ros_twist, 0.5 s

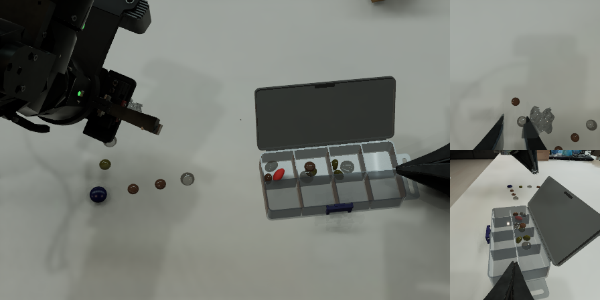R 354 -184 29, 9 97 -22, 100 -9 0, 0. L 416 110 53, 41 -21 -89, -45 -89 0, 20. Camera 5 0 695, 49 -1 -87, -1 -100 0

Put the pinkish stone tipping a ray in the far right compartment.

right_twist: {linear: {x: 0.000, y: 0.000, z: 0.000}, angular: {x: 0.00, y: 0.00, z: 0.00}}
right_gripper: {position: 0.000}
left_twist: {linear: {x: 0.002, y: 0.003, z: -0.013}, angular: {x: 0.00, y: 0.01, z: -0.01}}
left_gripper: {position: 0.021}
